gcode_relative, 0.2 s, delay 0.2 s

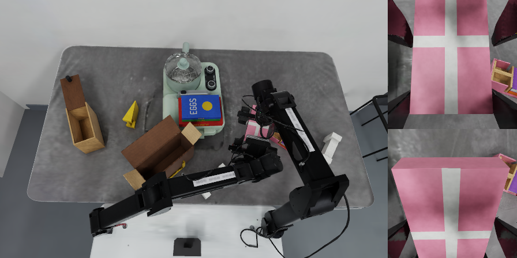R 352 -254 174, 20 -14 -97, -27 -96 8, 85. L 300 -240 144, 81 -26 -52, -26 -96 7, 75. Camera 4 11 941, 39 -3 -92, 2 -100 4

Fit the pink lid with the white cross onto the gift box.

T1 G91 G1 X0.2 Y-0.4 Z-0.3 A0.0 B0.0 C-0.3 S44.9
T2 G91 G1 X0.0 Y0.0 Z0.0 A0.0 B0.0 C0.0 S33.6
